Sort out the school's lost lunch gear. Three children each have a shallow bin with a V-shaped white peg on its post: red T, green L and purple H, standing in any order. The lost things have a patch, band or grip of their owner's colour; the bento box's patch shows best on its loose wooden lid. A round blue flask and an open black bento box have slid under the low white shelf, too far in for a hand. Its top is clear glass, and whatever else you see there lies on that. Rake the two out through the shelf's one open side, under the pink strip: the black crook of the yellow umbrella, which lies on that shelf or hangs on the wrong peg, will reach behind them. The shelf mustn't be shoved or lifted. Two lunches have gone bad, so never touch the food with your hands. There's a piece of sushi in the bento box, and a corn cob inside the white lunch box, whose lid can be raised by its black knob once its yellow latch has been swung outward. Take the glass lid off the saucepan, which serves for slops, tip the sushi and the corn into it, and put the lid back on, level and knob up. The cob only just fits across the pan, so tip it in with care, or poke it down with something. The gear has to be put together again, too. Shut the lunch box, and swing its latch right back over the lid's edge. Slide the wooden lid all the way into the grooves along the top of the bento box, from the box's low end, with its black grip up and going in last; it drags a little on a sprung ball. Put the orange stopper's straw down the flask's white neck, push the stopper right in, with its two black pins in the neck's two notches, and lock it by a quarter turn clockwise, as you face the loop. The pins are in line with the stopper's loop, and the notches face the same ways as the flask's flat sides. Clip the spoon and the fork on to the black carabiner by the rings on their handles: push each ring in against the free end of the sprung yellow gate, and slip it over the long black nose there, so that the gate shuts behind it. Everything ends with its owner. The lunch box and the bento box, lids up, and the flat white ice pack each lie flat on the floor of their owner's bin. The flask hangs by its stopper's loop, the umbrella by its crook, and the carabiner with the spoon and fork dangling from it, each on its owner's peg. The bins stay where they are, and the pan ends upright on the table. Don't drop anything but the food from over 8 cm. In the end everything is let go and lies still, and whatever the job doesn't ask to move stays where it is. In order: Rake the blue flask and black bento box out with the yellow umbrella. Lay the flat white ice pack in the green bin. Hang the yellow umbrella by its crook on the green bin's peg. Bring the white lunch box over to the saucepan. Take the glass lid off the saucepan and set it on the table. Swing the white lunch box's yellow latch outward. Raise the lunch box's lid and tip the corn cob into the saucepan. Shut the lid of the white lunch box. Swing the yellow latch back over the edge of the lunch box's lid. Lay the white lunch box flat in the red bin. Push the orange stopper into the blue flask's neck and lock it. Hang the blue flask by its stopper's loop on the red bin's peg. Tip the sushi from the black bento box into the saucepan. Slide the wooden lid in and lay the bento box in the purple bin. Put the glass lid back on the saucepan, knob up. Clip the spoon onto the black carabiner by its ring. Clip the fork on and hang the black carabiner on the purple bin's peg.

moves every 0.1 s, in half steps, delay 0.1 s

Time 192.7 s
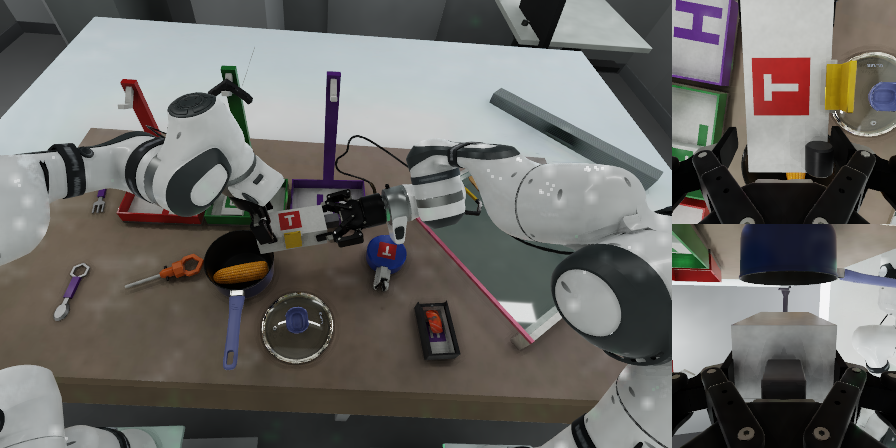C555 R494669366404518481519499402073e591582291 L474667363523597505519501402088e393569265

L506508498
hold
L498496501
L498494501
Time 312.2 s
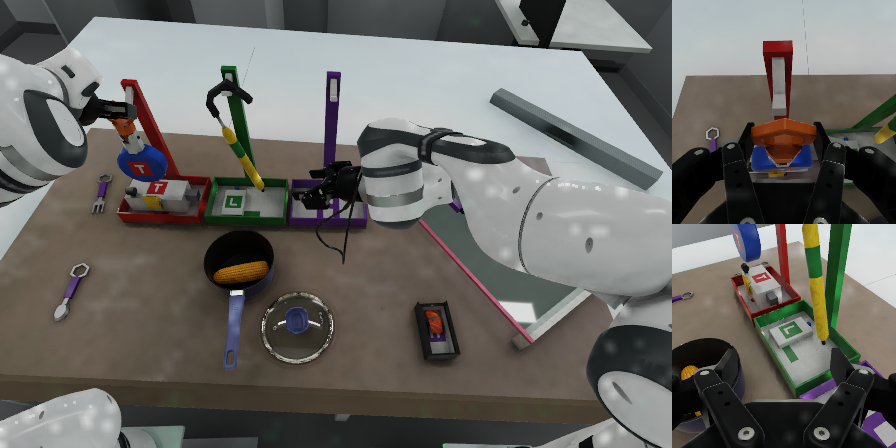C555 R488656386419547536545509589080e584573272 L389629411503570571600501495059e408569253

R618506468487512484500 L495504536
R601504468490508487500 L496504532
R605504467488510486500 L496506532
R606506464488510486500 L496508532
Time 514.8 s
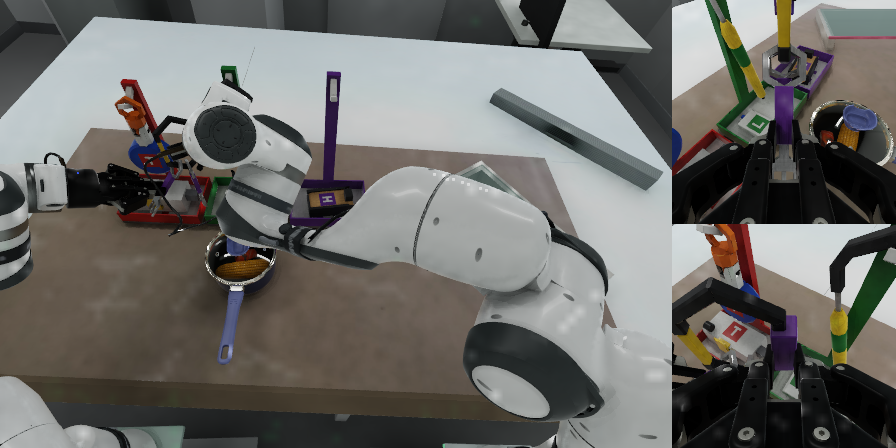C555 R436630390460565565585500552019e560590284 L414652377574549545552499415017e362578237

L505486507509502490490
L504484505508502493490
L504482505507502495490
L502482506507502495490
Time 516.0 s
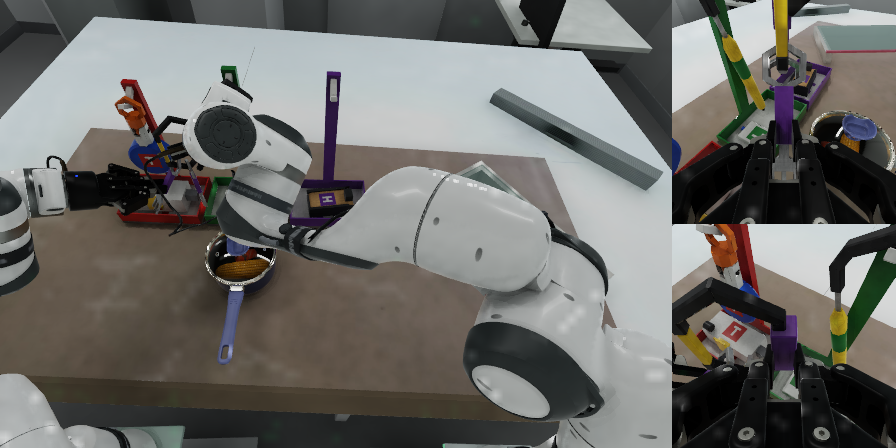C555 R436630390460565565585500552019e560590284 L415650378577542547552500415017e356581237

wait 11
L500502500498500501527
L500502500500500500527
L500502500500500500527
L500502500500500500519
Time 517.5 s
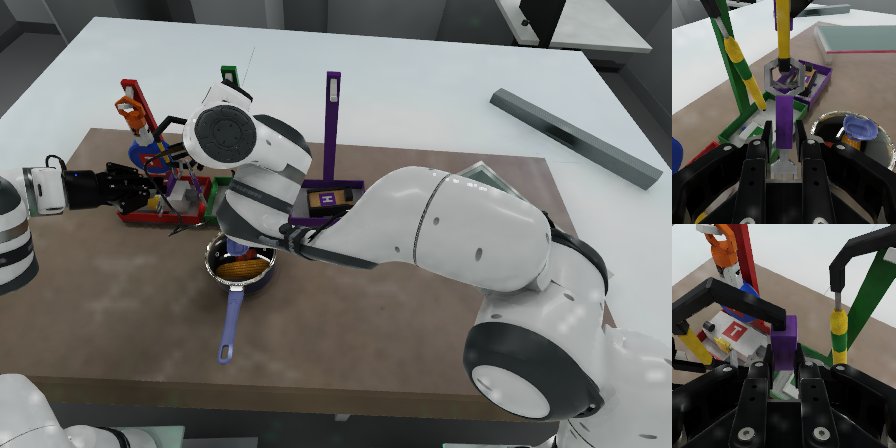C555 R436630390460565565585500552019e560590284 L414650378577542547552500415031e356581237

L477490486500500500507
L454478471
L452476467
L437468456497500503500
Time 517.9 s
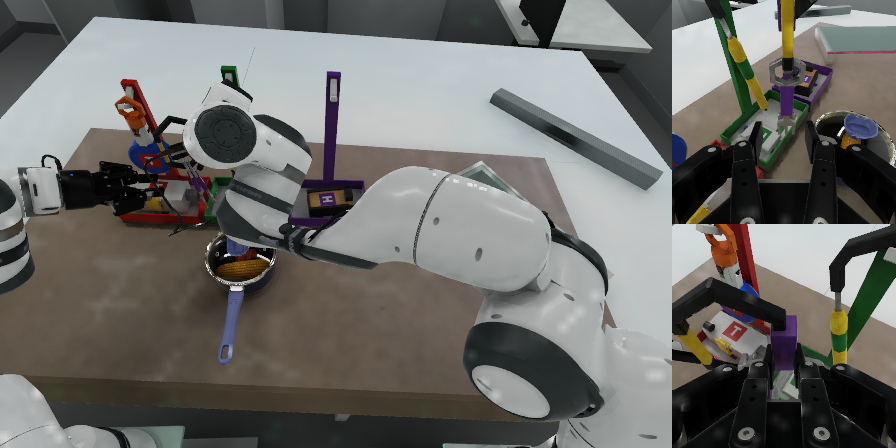C555 R436630390460565565585500552019e560590284 L412649377577542548553501415044e357581236

L434462449496502506500
L450466455495502504500
L456470460493500505500
L464480463490500508500
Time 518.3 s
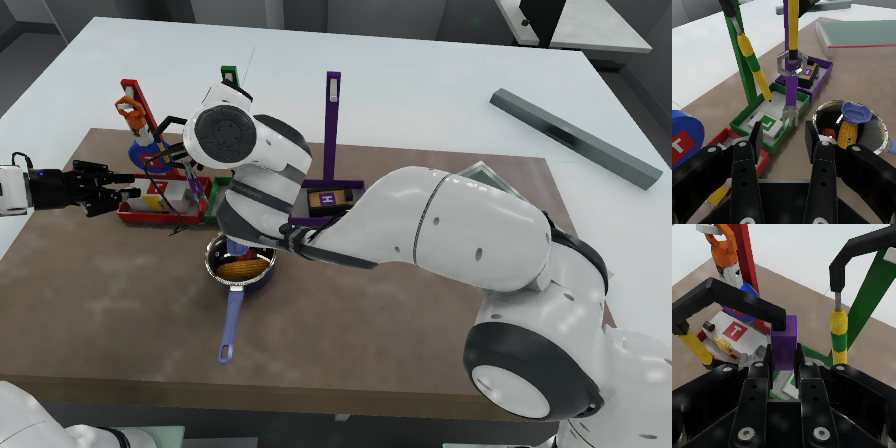C555 R436630390460565565585500552019e560590284 L402646374576544548552502415044e361581229

L448484461484500519500
L429482457479500528500
L431484461481500527500
R530500501500506500490 L422488462479498528500
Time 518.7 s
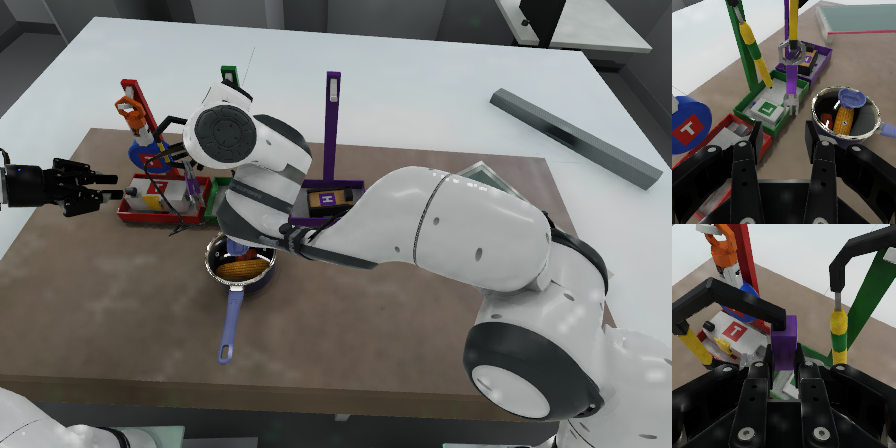C555 R436630390460565565585500552019e560590284 L395643370572553545552502414044e365580225

R560500500500512500490 L419496465476498531500
R577498497500514500490 L425504468474498532500
R596496492500518500490 L419506470473498535500
R608494485500520500490 L415508471471496535500
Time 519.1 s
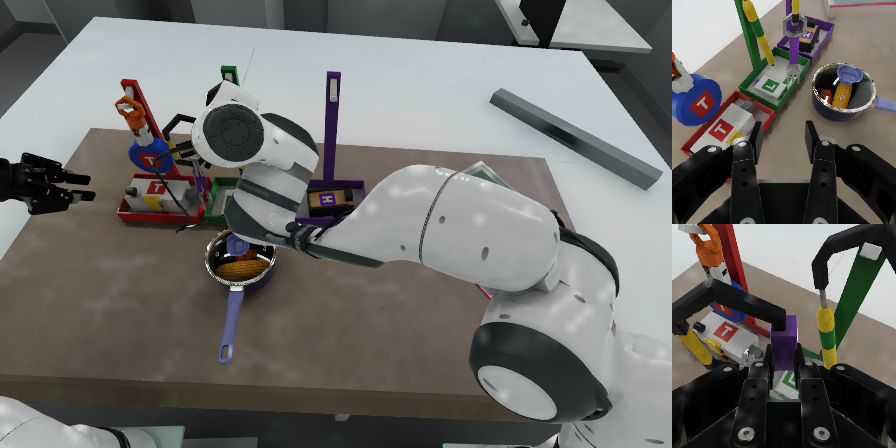C555 R441631392463565566587500549019e562588282 L385640365565564541551503414044e370579223

R603496483502520499490 L421508474472496533500
R607498483502520499490 L426508476475496529500
R610498484504520499490 L431508478477496529500
R602500485504518499490 L440510479477496524500
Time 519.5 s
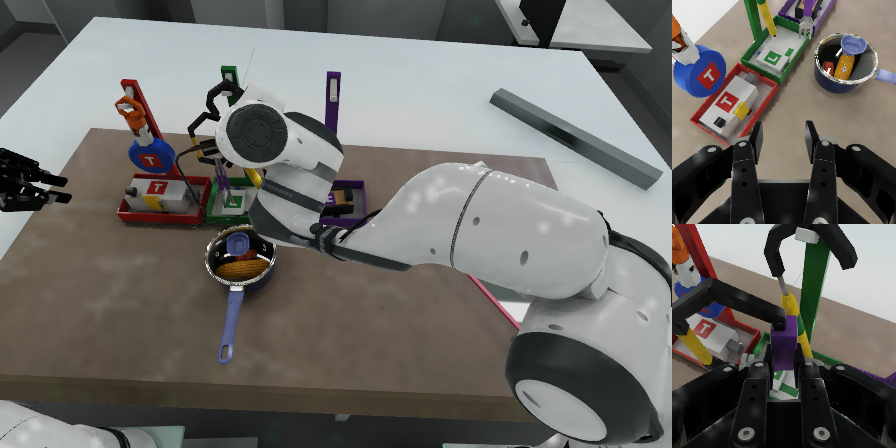C555 R454630392469566568591501540019e568581278 L375639363556575535550503414044e374577225

R606498485504518499490 L451510481480494521500
R609498487504520499490 L458510482483494517500
R601496488504518500490 L465512484484494515500
R605496488506520500490 L472512483487494512500
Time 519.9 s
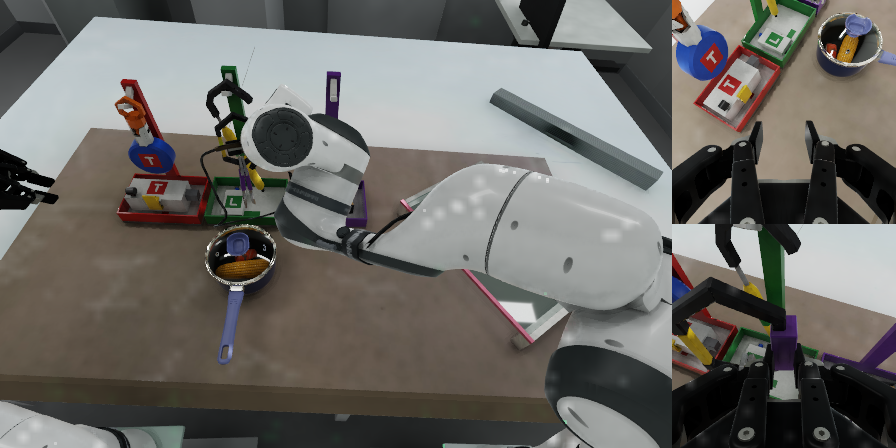C555 R467630391475567570595501532019e574576273 L370638362550581532550503414044e376576227

R609496487506520498490 L477512486488494509500
R600496486506518498490 L481512486488496509500
R604494486506518498490 L481512486490496506500
R609494487506520498490 L481510486490496506500
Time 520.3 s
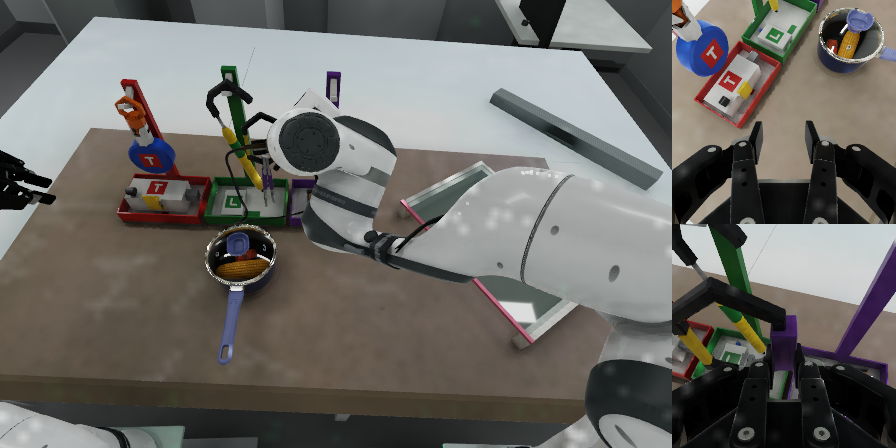C555 R480630392481566572597501524019e580573268 L369639361549582531550502414044e376575227

R603494487506520498490 L485508489491496506500
R607494487506520498490 L491506493493496505500
R611492486506522498490 L497502497
R603492487505520496490
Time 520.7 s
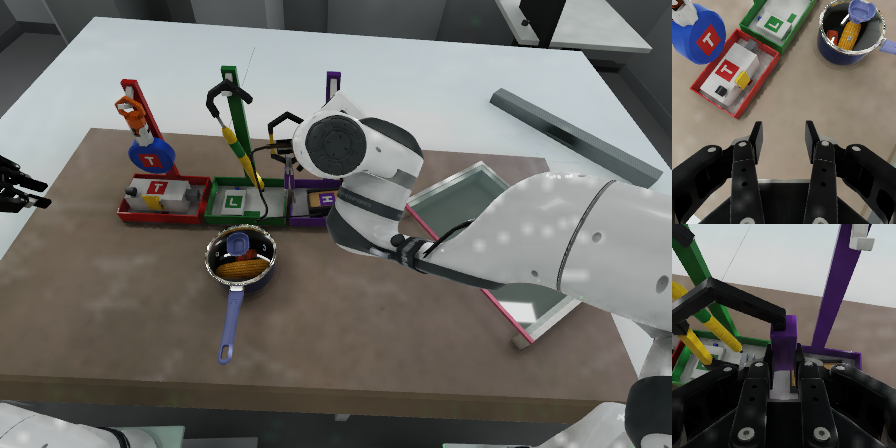C555 R493630392487567574599502516019e585570264 L367640360546584528552500415044e377575228

R603492489505520496490
R605490493507520497490
R592492510507518497490
R579494526507516497490
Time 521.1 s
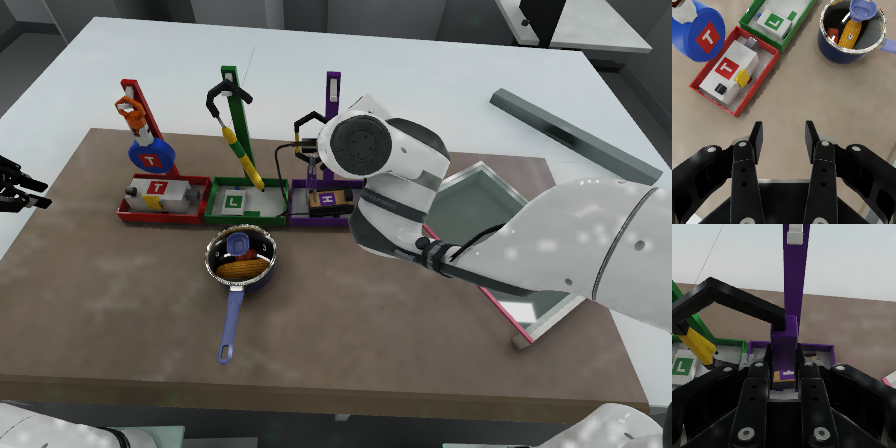C555 R507629392494567574600501507019e590569260 L367640360545585528552500415044e377575228

R555494540507512497490
R533496545507508497490
R516496545507504497490
R502496542507502497490
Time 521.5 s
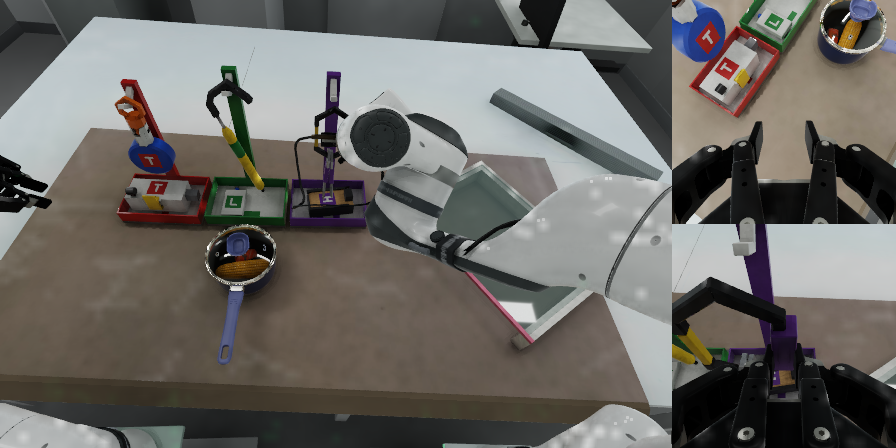C555 R515630396498567574600501502019e592568260 L367640360545585528552500415044e377575228

R494494543507500497490
R492494544507500495490
R491494542507498495490
R493494542505498496490
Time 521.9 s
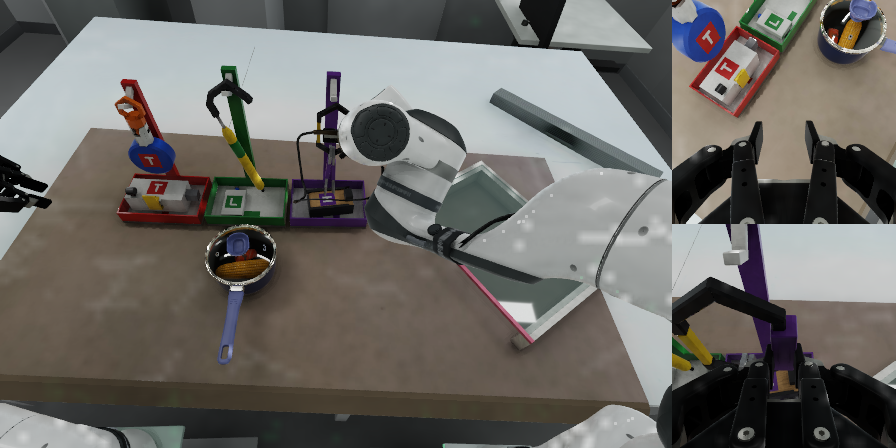C555 R516630399498567575600502501019e591569262 L367640360545585528552500415044e377575228

R493494537505498496490
R494494535
R494494533
R491494527
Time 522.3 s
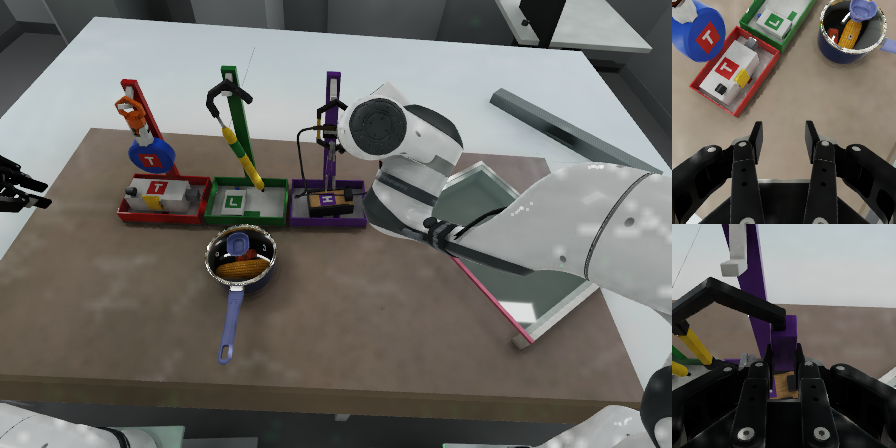C555 R516630402499566575600501501019e589569264 L367640360545585528552500415044e377575228

R492494523
R492496518
R491496516
R493496516
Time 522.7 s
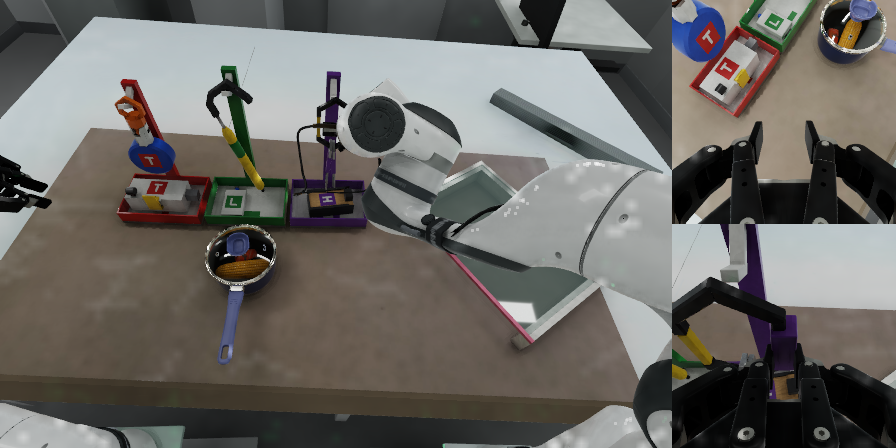C555 R516630404499566575600500501019e589570265 L367640360545585528552500415044e377575228

R495496515
R496498510
R496498506
hold
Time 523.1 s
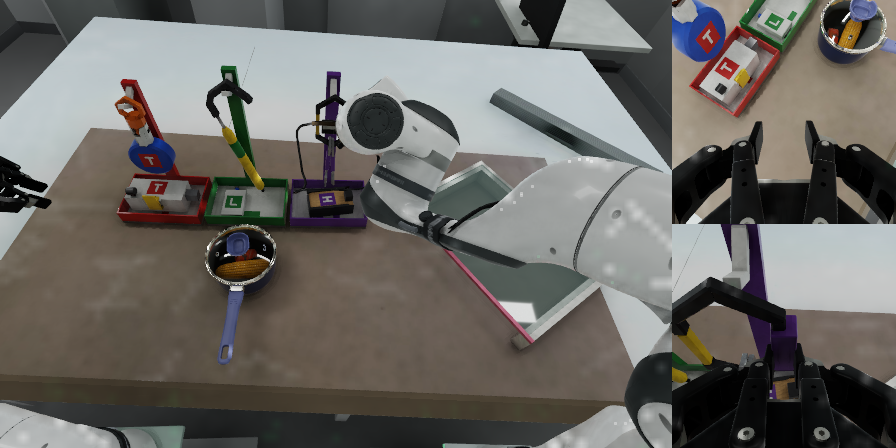C555 R515630406499566575600500501019e588570266 L367640360545585528552500415044e377575228

hold
R501498497
R504498499
R504498499
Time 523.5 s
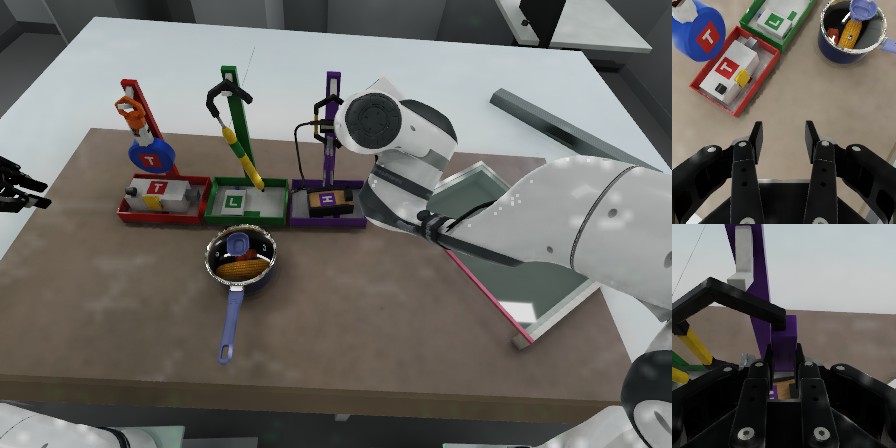C555 R515629406499565576600500502019e588570266 L367640360545585528552500415044e377575228

R504498499
R503498497
R503498497
R503498497
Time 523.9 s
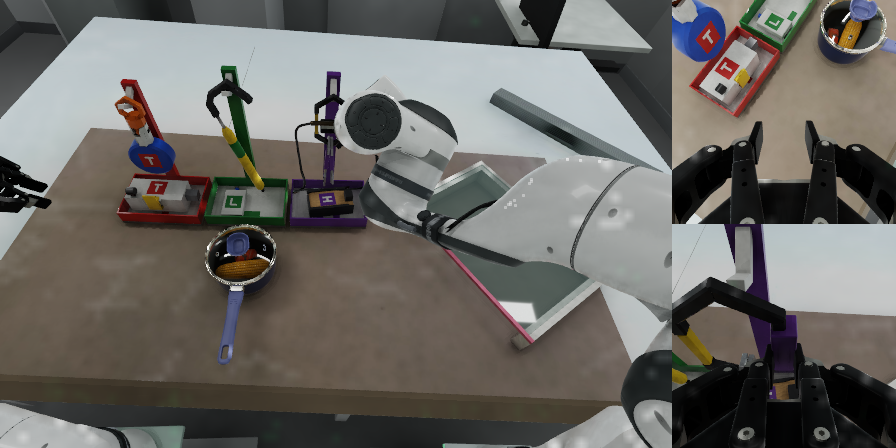C555 R515629406499565576600499502019e588570266 L367640360545585528552500415044e377575228

R503500497
R503500497
R503500497
R503500497
R503500497
R503500497
R503500497
R503500497
R502500510
R502502521
R501502534
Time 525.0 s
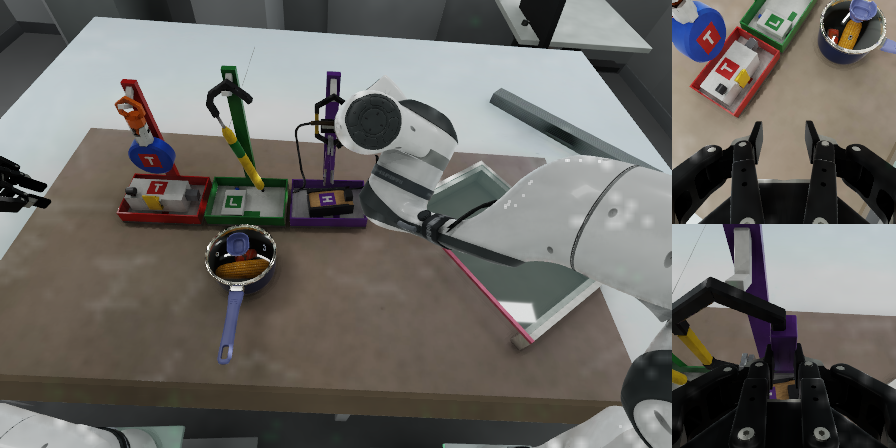C555 R515629406499565576600500502019e588570266 L367640360545585528552500415044e377575228

R496504545
R491508553
R487514559
R483518561
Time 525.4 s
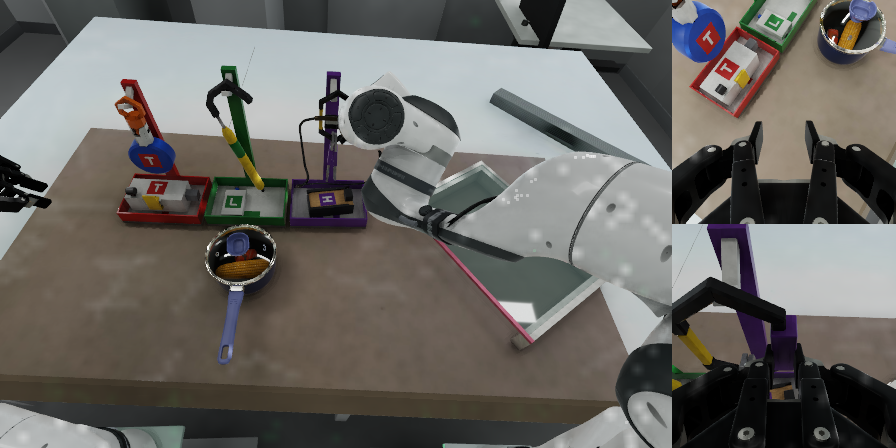C555 R517629409500565576600500500019e587571268 L367640360545585528552500415044e377575228

R481520559
R480520558
R480518553
R482516546
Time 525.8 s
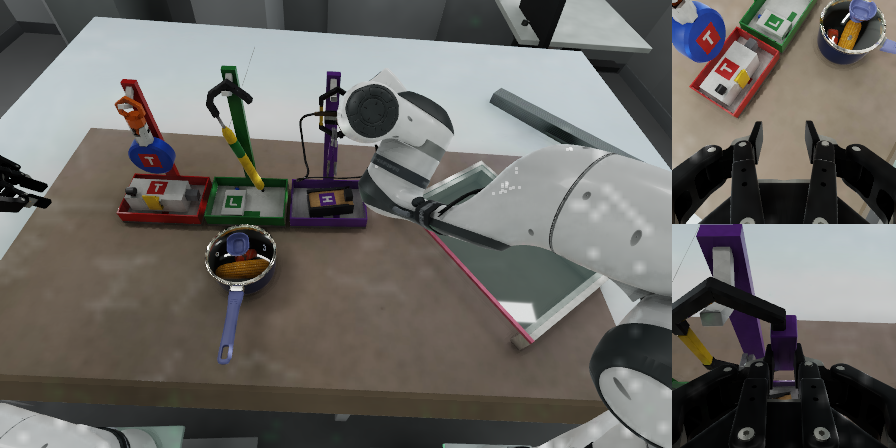C555 R517631415501564577600499499019e585573272 L367640360545585528552500415044e377575228

R483518539
R483520533
R483520528497496503490
R484520524
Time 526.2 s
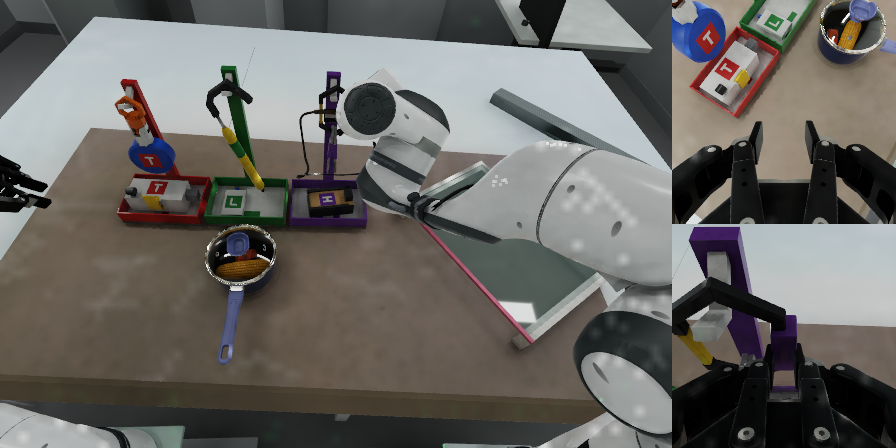C555 R517632418501564577600499499019e584574275 L367640360545585528552500415044e377575228

R485520521
R484518519
R485516517
R485514517
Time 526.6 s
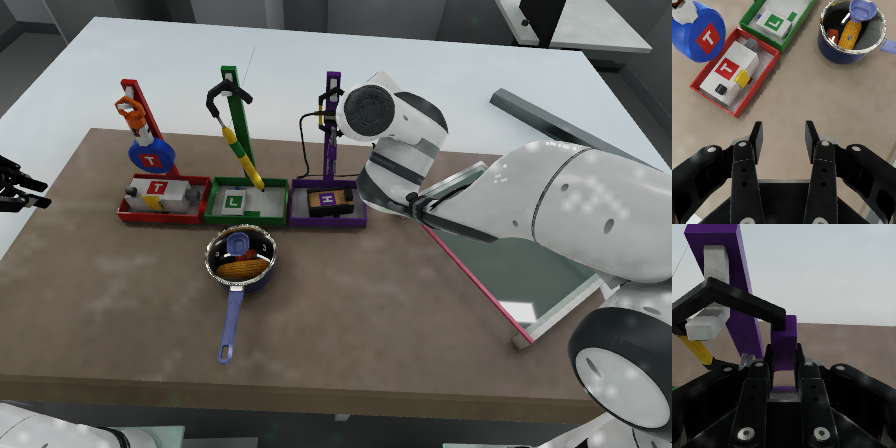C555 R517634419501564577600499500019e583575275 L367640360545585528552500415044e377575228

R485512517
R485512517
R485510517
R485510517
R486510514
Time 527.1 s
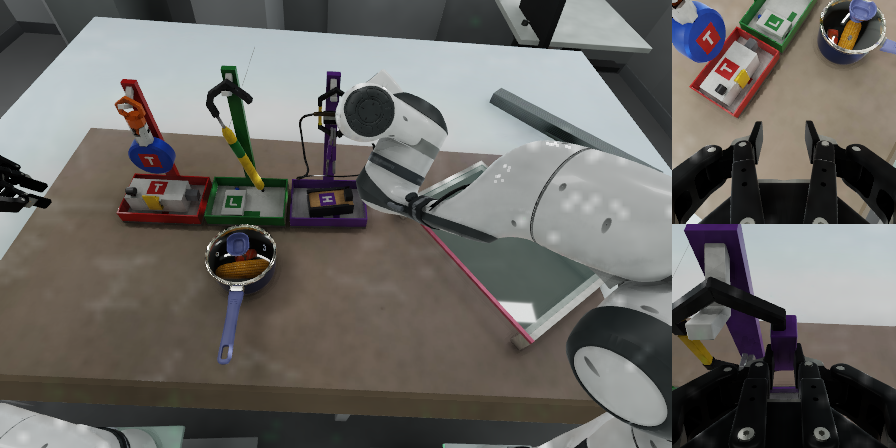C555 R516634419500564577600499500019e583575276 L367640360545585528552500415044e377575228

R489508511
R491504506
R496500500
hold
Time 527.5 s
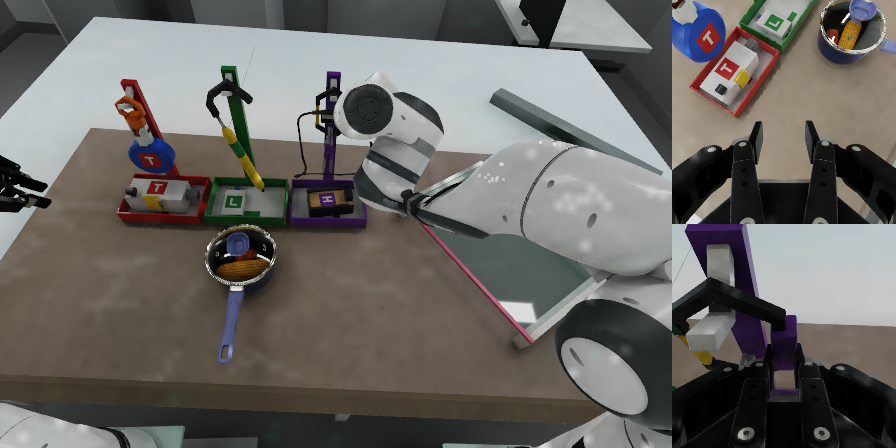C555 R515635421499565576600501501019e582576278 L367640360545585528552500415044e377575228

R500500496
R500500496
R500500496
R500500496
R500500496
R500500496
R500500496
R500500496
R502500495
R503500497
R503502497
R503500497
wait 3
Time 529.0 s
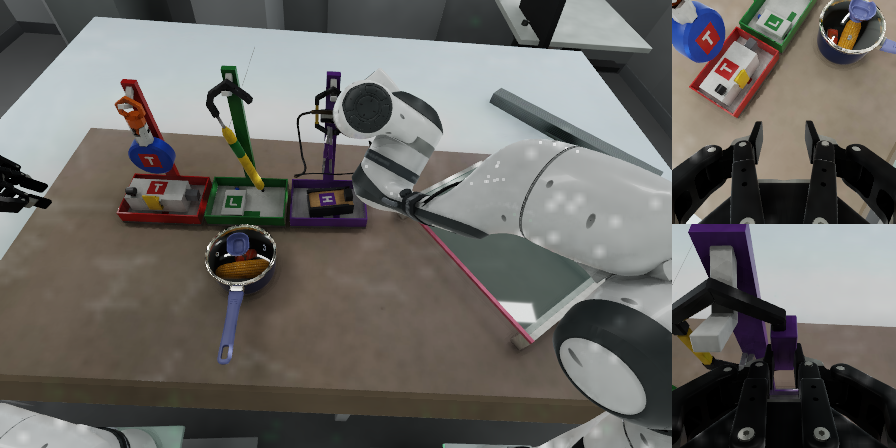C555 R515635421499565576600500501019e581576278 L367640360546585528552500415044e377575228

R501500497500500500521
R500500500500500500521
R500500500500500500521
R500500500500500500514
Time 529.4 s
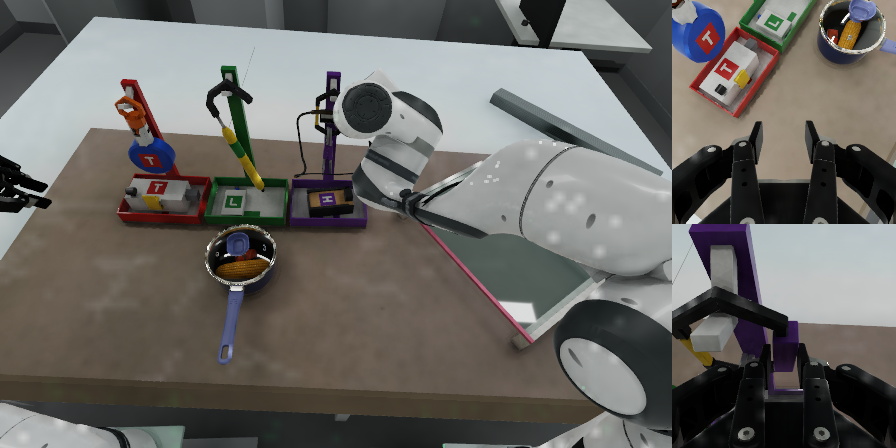C555 R515635421499565576600500501032e581576278 L367640360546585528552500415044e377575228

R503494471
R505490442
R506490435
R510486416
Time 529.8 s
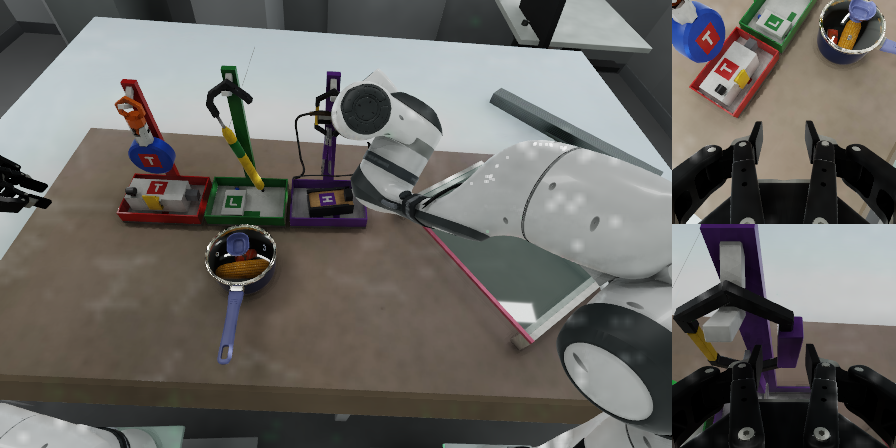C555 R514635419498565576600500502040e582575276 L367640360546585528552500415044e377575228

R514486406
R517490418
R526490414
R536488412
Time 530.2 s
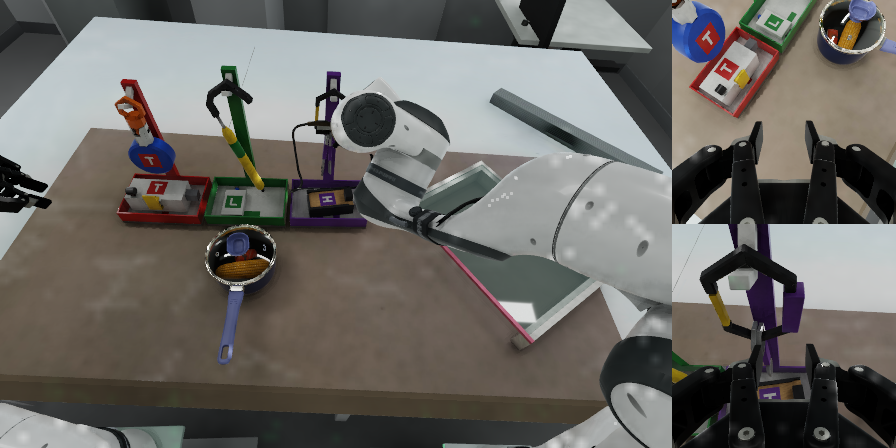C555 R513633407498567575600500502040e586571268 L367640360546585528552500415044e377575228

R534492435506502500500
R553492440506502500500
R571492446506502500500
R576494452506502500500
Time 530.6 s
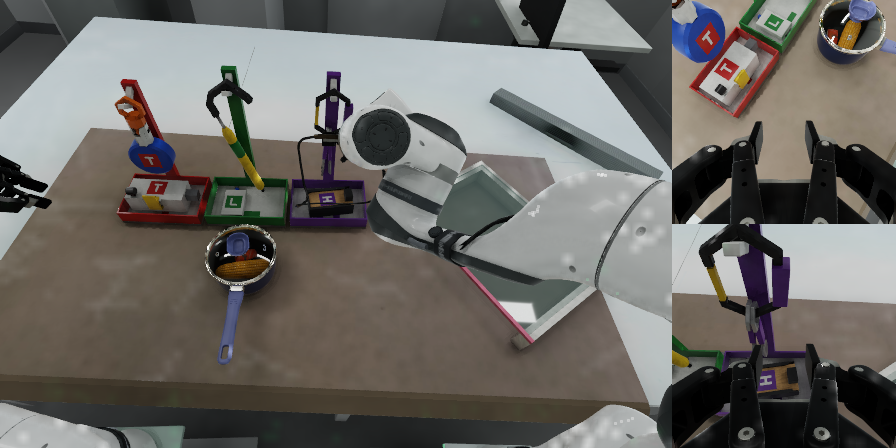C555 R517632398498567574600500502040e592568260 L367640360546585528552500415044e377575228

R589492454506502500500
R596492455506500500500
R600492454507500501500
R580492464508498499500
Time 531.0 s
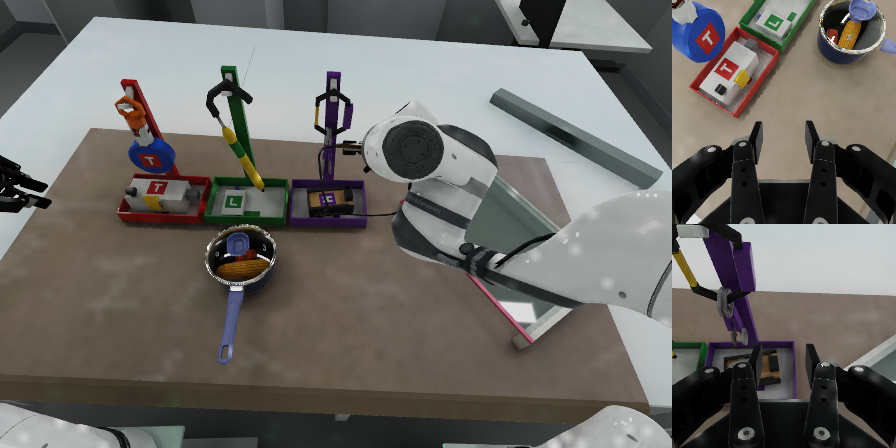C555 R528631391500567574600500500040e598567252 L367640360546585528552500415044e377575228

R579492462508496499500
R581492459508496499500
R589490458508496499500
R575490466508496499500
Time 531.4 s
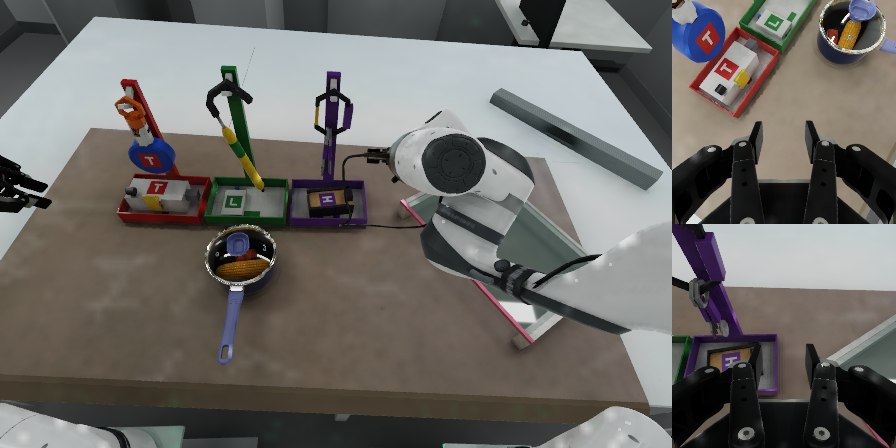C555 R539631386500567574600500500040e605566244 L367640360546585528552500415044e377575228

R578488462508496499500
R579488460508496499500
R579490462508496499500
R570490465508496499500
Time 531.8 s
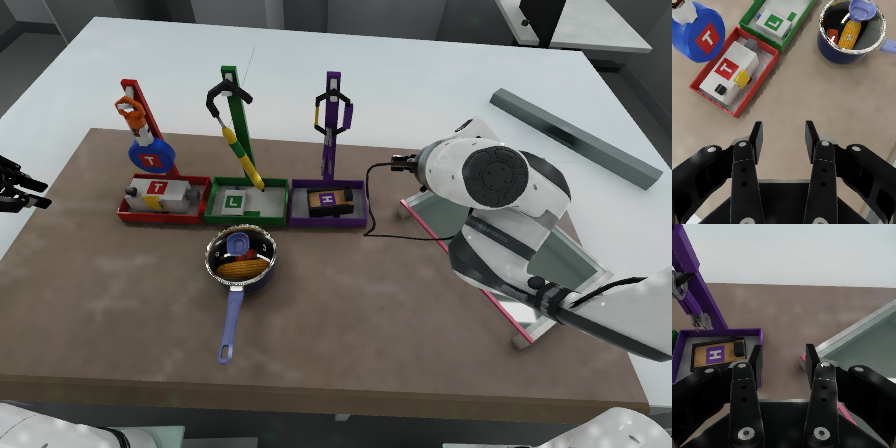C555 R550630381500567574600500500040e611567237 L367640360546585528552500415044e377575228

R561490469508496499500
R552490473506496500500
R545490478506498500500
R538490483506498500500
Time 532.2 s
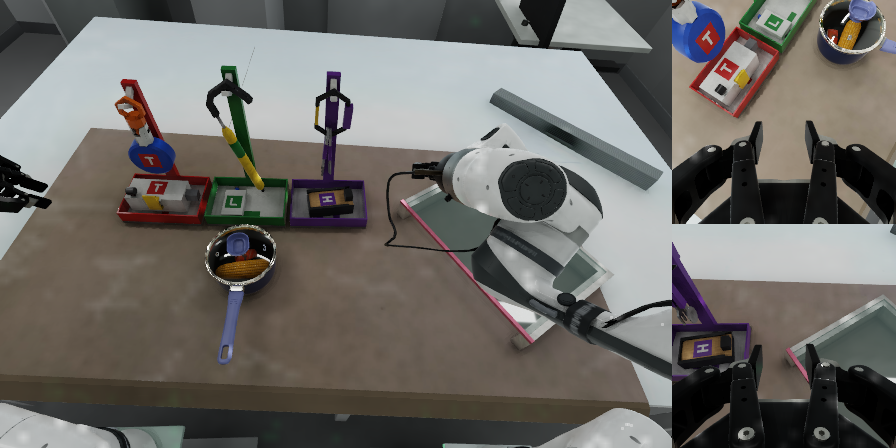C555 R558630377500567574600500500040e616569230 L367640360546585528552500415044e377575228

R533490485506498500500
R529490486506498500500
R527490487506498500500
R528490489506498500500
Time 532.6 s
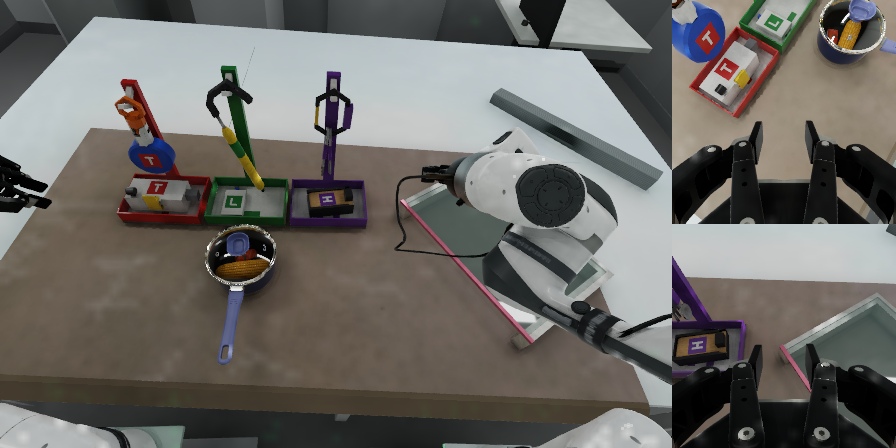C555 R562630375499567574600500501040e618570227 L367640360546585528552500415044e377575228

R528490489506498500500
R524490490506498500500
R519490493506498500500
R513490495506498500500
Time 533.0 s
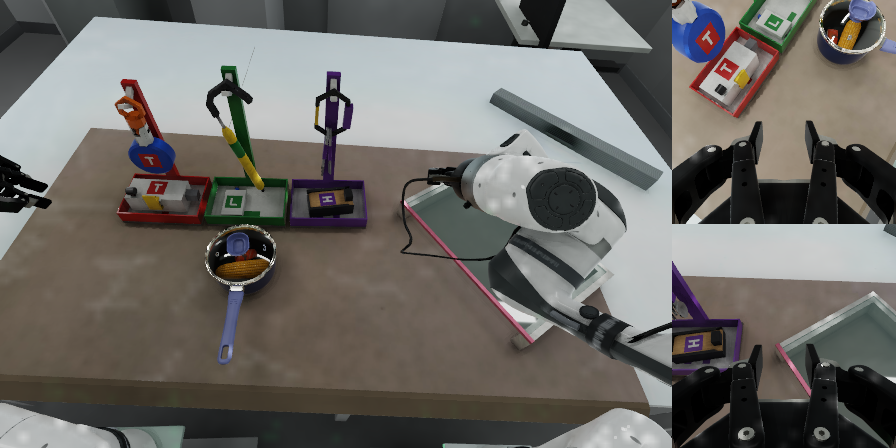C555 R564630374499567574600500501040e620570225 L367640360546585528552500415044e377575228

R510490498506498500500
R510490498506498500500
R510490498506498500500
R508492499506500500500
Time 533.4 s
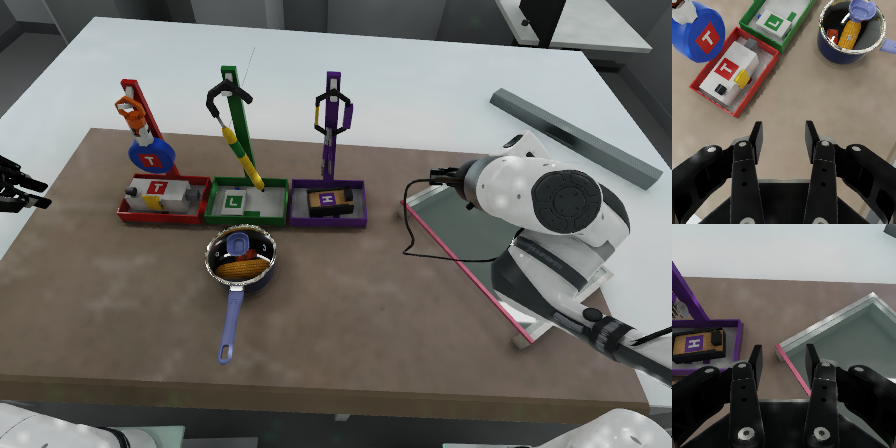C555 R565629374499566575600500501040e620571224 L367640360546585528552500415044e377575228

R506496498
hold
hold
R496500501
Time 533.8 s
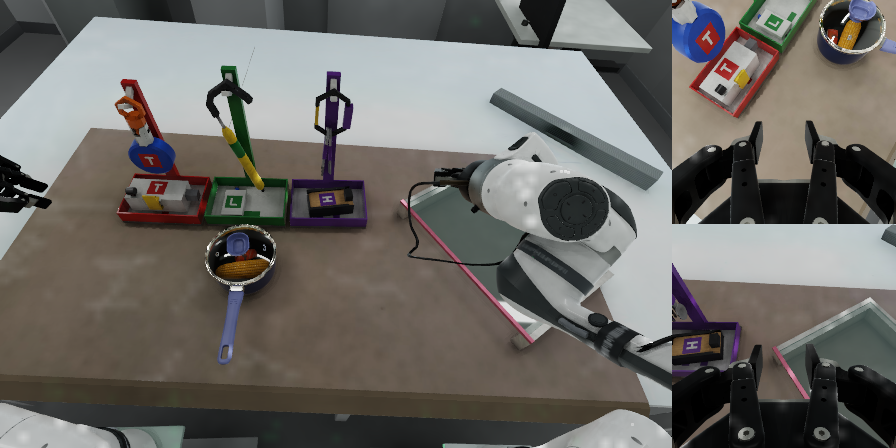C555 R566629373499565576600499502040e621571223 L367640360546585528552500415044e377575228

R497500503
R497500503
R497500503
R497500503
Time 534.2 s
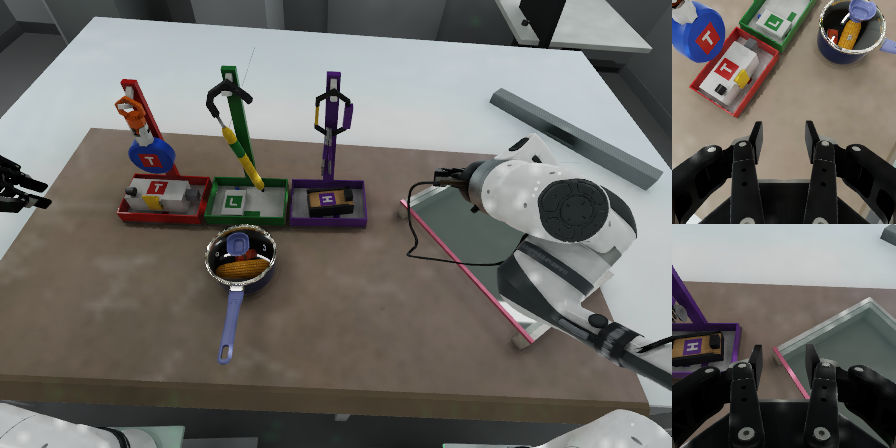C555 R566629373499565576600500501040e621571223 L367640360546585528552500415044e377575228

R495500504
R497500503
R497500503
R497500503
R499500503
R500500504
R500500504
R500500504
R500500504
R500500504
R500500504
R500500504
hold
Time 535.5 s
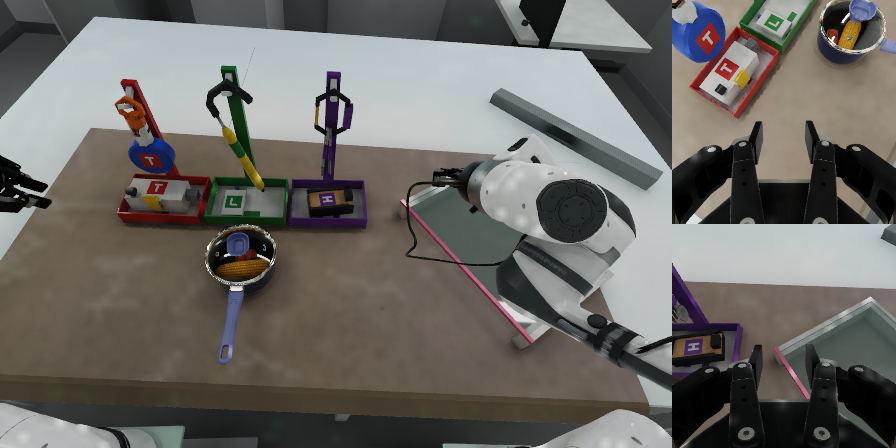C555 R566629373499565576600500501040e621571223 L367640360545585528552500415044e377575228

hold
hold
hold
hold
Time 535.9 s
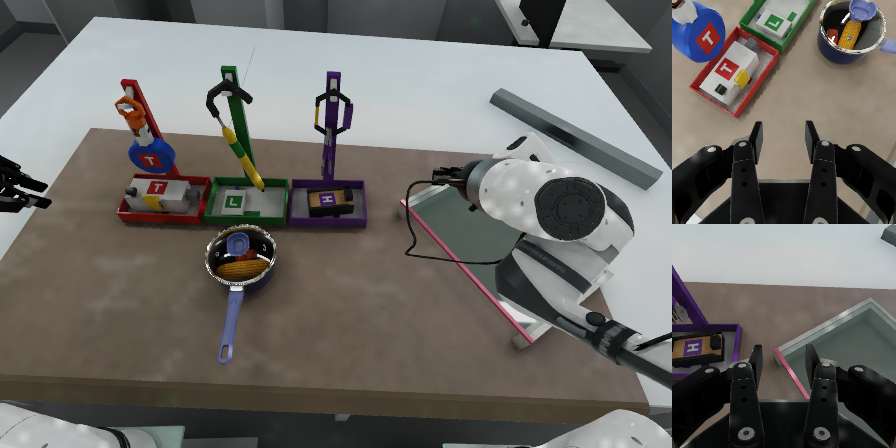C555 R566629374499565576600500501040e620571223 L367640360545585528552500415044e377575228

hold
hold
hold
hold
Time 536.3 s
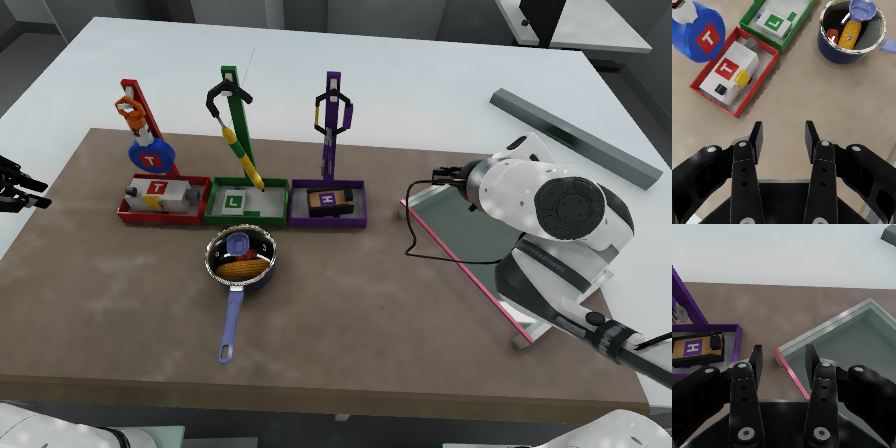C555 R566629374499565576600500501040e620571223 L367640360545585528552500415044e377575228

done
